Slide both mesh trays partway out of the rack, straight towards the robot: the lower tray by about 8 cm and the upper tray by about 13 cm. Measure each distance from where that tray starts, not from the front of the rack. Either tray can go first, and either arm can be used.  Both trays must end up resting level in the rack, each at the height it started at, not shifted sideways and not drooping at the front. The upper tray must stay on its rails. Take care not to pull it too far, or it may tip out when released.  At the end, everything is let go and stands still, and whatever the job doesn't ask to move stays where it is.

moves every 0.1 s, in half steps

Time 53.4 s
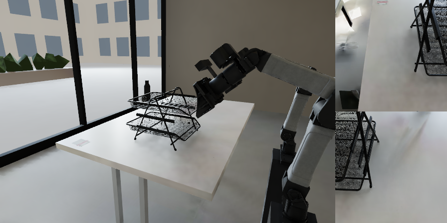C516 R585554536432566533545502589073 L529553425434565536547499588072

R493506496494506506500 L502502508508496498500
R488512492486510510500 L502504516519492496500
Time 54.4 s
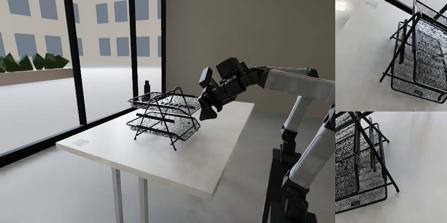C516 R572570522425560528559541569057 L534560445431552551530456585060

R440542464461538536495 L502502576559470492495
R440540464461538536500 L500504575559470492500
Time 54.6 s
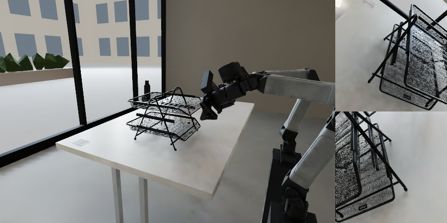C516 R568575518423557528561552560053 L535561450430547553523445580058

R441540465461540536494 L500502572559470492495
R441540465459540535500 L500500572559470492500
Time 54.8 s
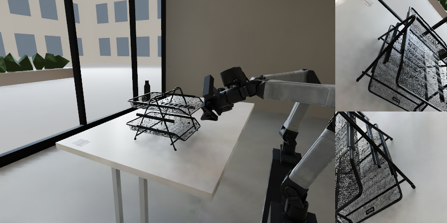C516 R565577515422555529561559553051 L536563455428543555519437575055

R440542467459540535495 L498498571562470491500
R438548470459540532500 L499498569562470491500
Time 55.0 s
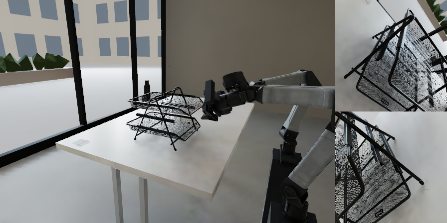C516 R560580511419550531559570540047 L537564462426537556512425565051

R438558470458538530500 L497498568562468491500
R440562471458538530500 L495500569560468490500
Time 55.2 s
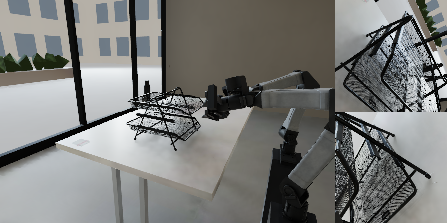C516 R555585507418548532557577528045 L538564468423530557507416554051

R441562472458538530500 L489508570560468490500
R442558475459540532500 L485516569558468489500
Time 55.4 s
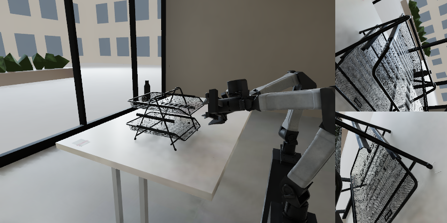C516 R551589504418546534553583517045 L539564474421524556502410543051

R439556483460540531500 L481520564557470488500
R443552491463536530500 L476514556553472490500
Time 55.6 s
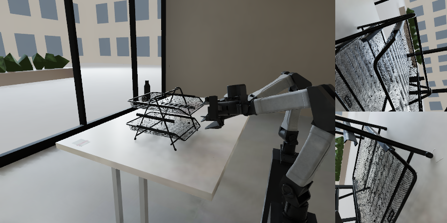C516 R546593501418544536548587505045 L538567480418520554497405532051

R457540500469530525500 L476506539544476491500
R466532511477526520500 L472504527535480495500
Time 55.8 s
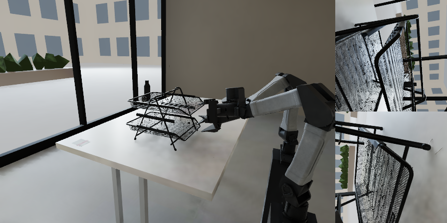C516 R542596500418541539543590495045 L537567483416516551494403522051

R471528514483520515500 L472506520528484495500
R474532514486516510500 L473514518521488495500
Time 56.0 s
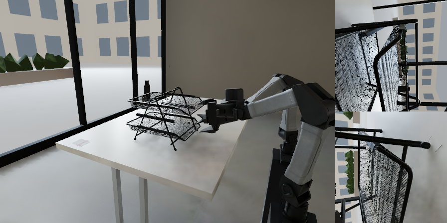C516 R540597501418540540539592490045 L535566485414513549493401515051

R478534511488512507500 L478516519515490496500
R481526511489510505500 L482512517512492496500
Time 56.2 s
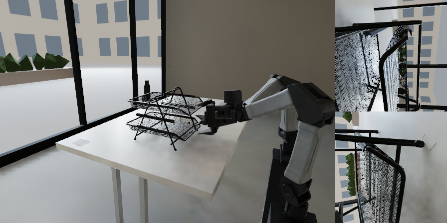C516 R538599502418540541538592487045 L534567486413513548492401512051

R481516511491510506500 L483508515511494498500
R481514511495508504500 L484504513508496498500
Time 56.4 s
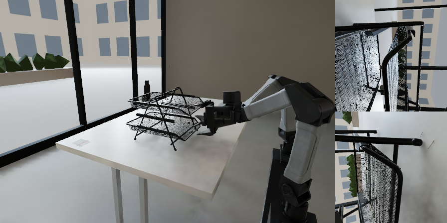C516 R537600502418540541537592485045 L533568487413513547491401510051

R481514511496506502500 L484502513506496499500
R482518512 L481504514
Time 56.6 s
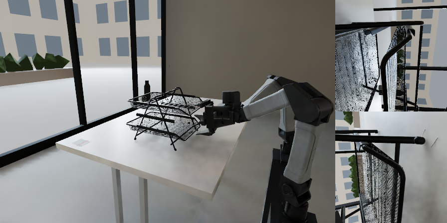C516 R536600502418539541535592484045 L532568487413512547491401508051

R488520511 L485506512
R492520512 L488512507
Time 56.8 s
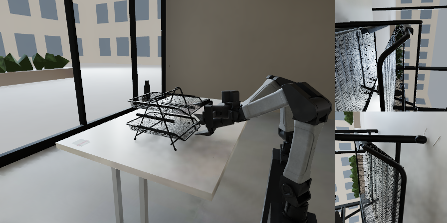C516 R535600502418538542535592484045 L531567489413511547492401508051

R496520509 L491514503
R497518508 L491514503
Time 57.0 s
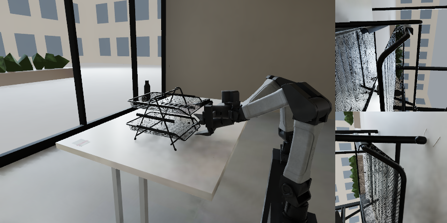C516 R535600502418538542535592484045 L531567489413511547492401507051

R497518508 L491514503
R498516506 L491514503
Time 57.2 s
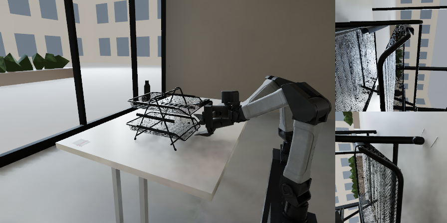C516 R534602502418539542535592483045 L531567489413511547491401507051

R499510504 L492512502
R499504502 L496506499
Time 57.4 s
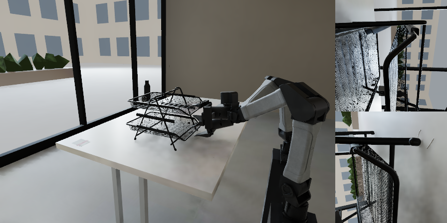C516 R534602503418540542536592483045 L531569489413512547491401508051

hold
hold
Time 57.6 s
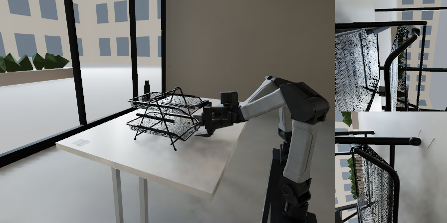C516 R534602503418540542535592482045 L530569489412512547490401508051

hold
hold
R502500501500500500460 L500498500500500500460
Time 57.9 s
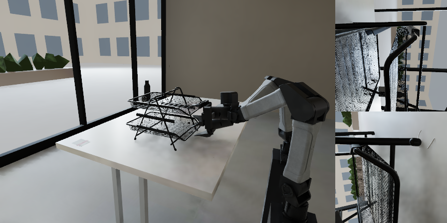C516 R534602503419540542535592482039 L530569489412512546491401508045

R500500500500500500460 L500498500500502500460
R500500500500500500468 L500500500500502500461
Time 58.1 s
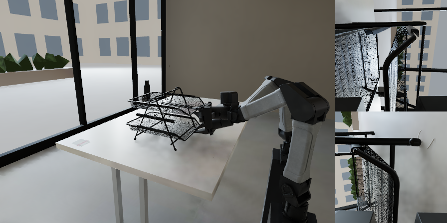C516 R534602503419540542535592482011 L530568489412512546491401507018

R500500500500500500490 L502500501500502500483
R500500500503500499494
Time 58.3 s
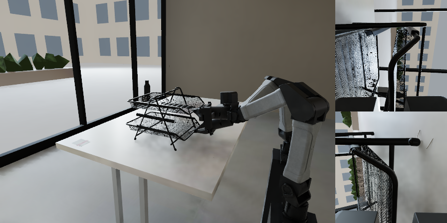C516 R534602503419540542535592482007 L530568489412512546490401507005

R500500500503500499494 L503502502
R500500500503500499494
R514502493 L524504490
R526506486 L543508479
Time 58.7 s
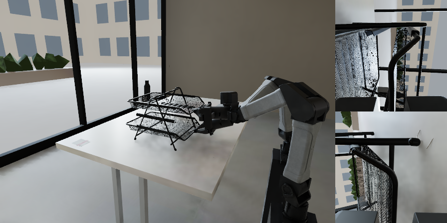C516 R534602503419539543535592482007 L530569488412512546490401507005

R543506479 L566508463
R558506474 L585504453
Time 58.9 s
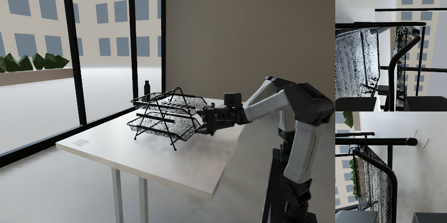C516 R536603502418538543534592482007 L535569486412511547491401506004

R568506471 L590506450
R568506471 L587506450
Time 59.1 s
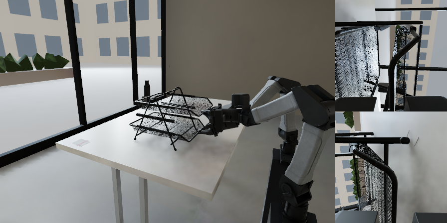C516 R540603500418538543534592482007 L542569483412511547491401506004

R568506471 L584508448
R564506473 L580508450
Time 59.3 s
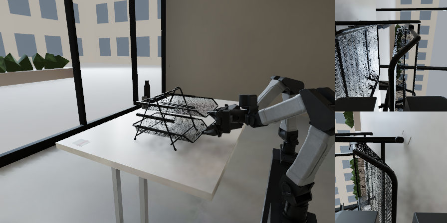C516 R545603497418538543534593482007 L549569479412510547491401506004

R558506474 L570510453
R553508478 L564510456
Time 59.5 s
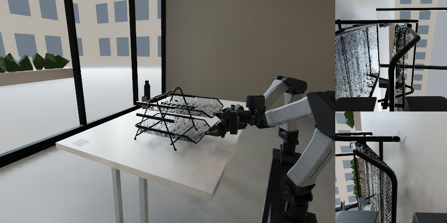C516 R548602496418537544533593483007 L554568476413510547492401505004

R542508485 L540512469
R530508491 L522512479
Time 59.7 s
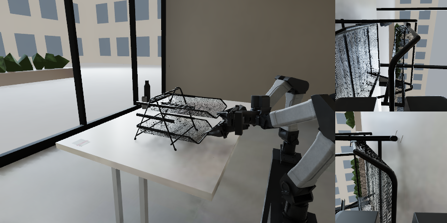C516 R550602494418537544533593483007 L558568475413510548492400505004

R522508496 L507514486
R520508499 L506514487
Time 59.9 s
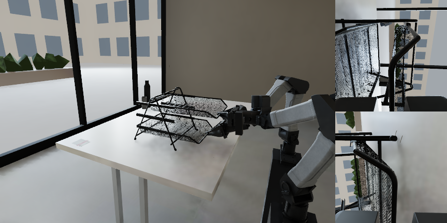C516 R550602494418537544533593482007 L558568475413510548491401505004

R520508499 L506512487
R521508497 L505512489
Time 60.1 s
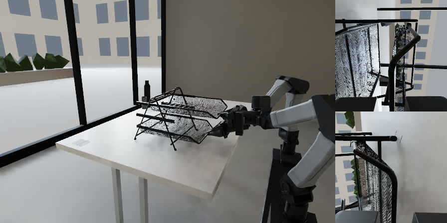C516 R551602494418537544533593482007 L558569474413510548491401506004

R517508497501498496540 L505510489496498499540
R511508498501498496540 L501508491497496501540
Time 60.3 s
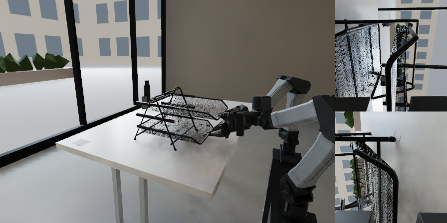C516 R552603494418538543534592483023 L559569474413511547491401506021

R504508501501500496539 L499506494497498501540
R501504498499500497517 L498506499497500501519
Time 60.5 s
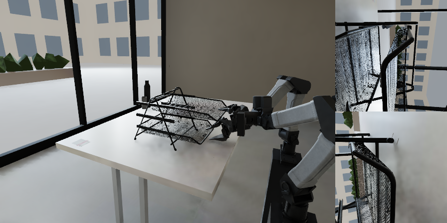C516 R553603494419539544535592483052 L558569473412511546491401506050

L499506502
L499506502
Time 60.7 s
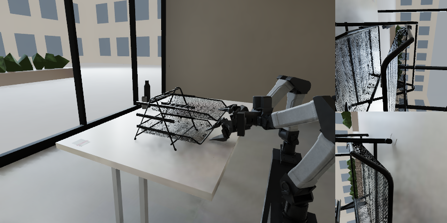C516 R553604494419540544536592483050 L558569473412511546491401507050

R497496498 L501504503
R497496498 L501504503
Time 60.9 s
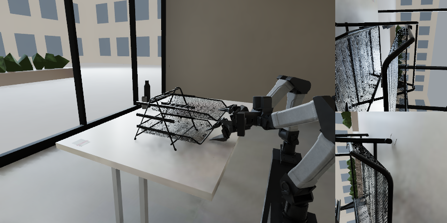C516 R553604494419540544536592483050 L559570473412511546492401507050

R497496498
R515486488 L520498492
R531478480 L536496483
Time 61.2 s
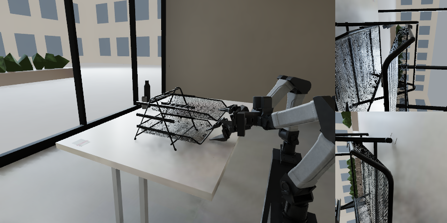C516 R554603493419539543536592483050 L560570473412511547492401508050

R542474478 L542494478
R542484485 L536488476
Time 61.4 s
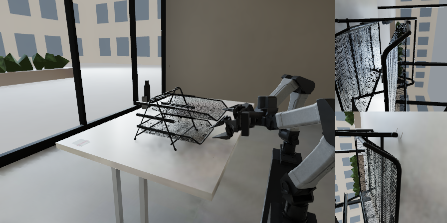C516 R556598490417537542533593483050 L564568471413510549492401508050

R538498494 L525490478501494498500
R533510498502504494500 L519492479499492497500
